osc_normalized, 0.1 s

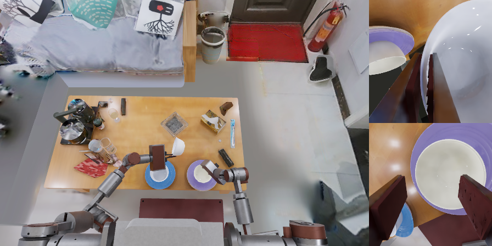R 411 -161 160, 33 27 -90, -60 -67 -42, 47. L 505 45 155, 28 -81 -52, 91 5 41, 5. Camera 42 -49 1547, 44 2 -90, 1 -100 -2

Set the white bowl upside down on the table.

[0.092, 0.053, 0.013, 0.154, -0.008, -0.032, -0.26, -0.010, 0.005, 0.001, -0.075, 0.063, 0.045, 1.00]
